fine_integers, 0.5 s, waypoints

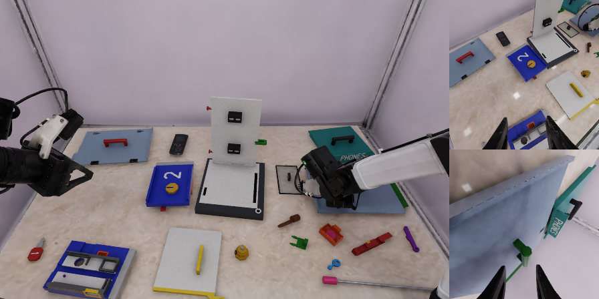R 378 -334 50, 60 -50 -62, 71 -2 70, 34. L 239 295 265, 60 -43 -68, -58 -82 0, 43. Camera -174 19 664, 76 -2 -65, -2 -100 0
37766,-33418,5030,17722,13918,2197,3364,23927,29451,26540,25447,-8112,11201,4333

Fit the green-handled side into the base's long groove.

37968,-33933,5736,17698,13675,2103,3496,23913,29498,26496,25468,-8110,11201,4368
